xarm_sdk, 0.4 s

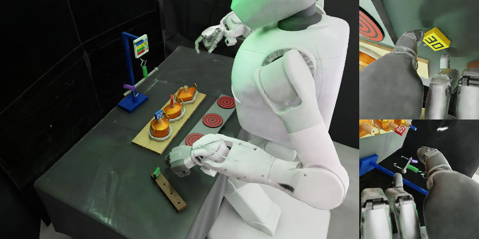R 390 -229 218, -10 88 -47, -96 4 28, 45, tips -48 -69 200, -46 -124 200, -24 -79 95, -4 -82 90, 15 -87 80. L 282 286 23, 19 -25 -95, 79 62 0, 46, tips -50 70 198, -48 126 198, -25 78 98, -4 80 93, 15 85 83. Camera -16 879 870, 32 -66 -68, -90 -43 -2
right.set_servo_cartesian([389.8, -229.1, 217.9, 149.1, 56.8, -118.9])
right.set_gripper_position(404)
right.move_thumb(-48.2, -69.4, 200.0)
right.move_index(-45.5, -124.3, 199.7)
right.move_middle(-23.8, -79.3, 95.3)
right.move_ring(-4.0, -81.5, 90.3)
right.move_little(15.0, -87.0, 80.5)
left.set_servo_cartesian([282.3, 286.2, 23.4, -179.9, 18.1, 128.2])
left.set_gripper_position(417)
left.move_thumb(-50.5, 69.5, 197.6)
left.move_index(-48.0, 125.8, 198.0)
left.move_middle(-25.3, 78.3, 97.7)
left.move_ring(-4.0, 79.8, 93.2)
left.move_little(14.8, 84.7, 82.9)

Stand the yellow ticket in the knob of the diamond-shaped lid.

right.set_servo_cartesian([389.6, -229.0, 218.0, 149.0, 56.8, -118.9])
right.set_gripper_position(435)
right.move_thumb(-47.9, -70.3, 199.8)
right.move_index(-45.5, -124.2, 199.6)
right.move_ring(-4.0, -81.5, 90.4)
left.set_servo_cartesian([282.8, 285.0, 17.0, -180.0, 18.3, 128.0])
left.set_gripper_position(439)
left.move_thumb(-50.3, 69.9, 197.6)
left.move_index(-47.9, 125.4, 197.9)
left.move_middle(-25.2, 78.2, 97.8)
left.move_ring(-4.1, 80.0, 93.1)
